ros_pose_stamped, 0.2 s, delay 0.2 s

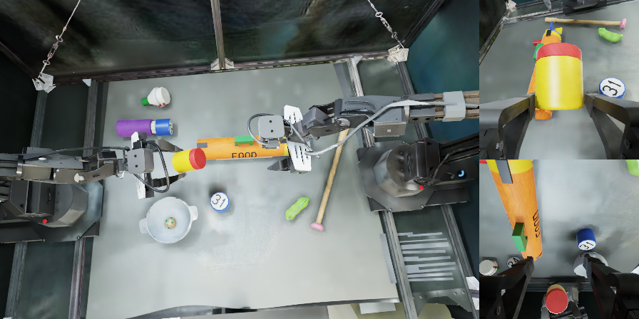R 49 -101 167, -1 56 -83, -100 -2 0, 61. L 53 120 154, 15 -86 -50, -98 -5 -21, 52. Camera -181 -17 835, 32 -1 -95, -9 -100 -1
right_pose: {position: {x: 0.0489, y: -0.1015, z: 0.1670}, orientation: {x: -0.681, y: 0.671, z: 0.211, w: 0.206}}
right_gripper: {position: 0.0609}
left_pose: {position: {x: 0.0534, y: 0.1198, z: 0.1540}, orientation: {x: 0.591, y: -0.631, z: 0.421, w: 0.274}}
left_gripper: {position: 0.0517}

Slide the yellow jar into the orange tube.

right_pose: {position: {x: 0.0959, y: -0.0964, z: 0.1479}, orientation: {x: -0.659, y: 0.671, z: 0.239, w: 0.242}}
right_gripper: {position: 0.0616}
left_pose: {position: {x: 0.0919, y: 0.1596, z: 0.1155}, orientation: {x: 0.635, y: -0.654, z: 0.352, w: 0.211}}
left_gripper: {position: 0.0360}
